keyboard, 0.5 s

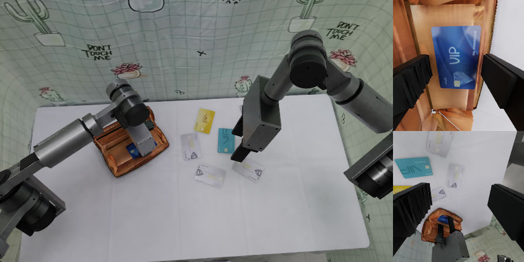R 105 640 236, -27 93 -25, -11 -29 -95, 69. L -172 791 292, -3 100 -3, 57 -1 -82, 62. Camera 832, 0 92 39, 100 0 0

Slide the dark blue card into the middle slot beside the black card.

L> d1 f4
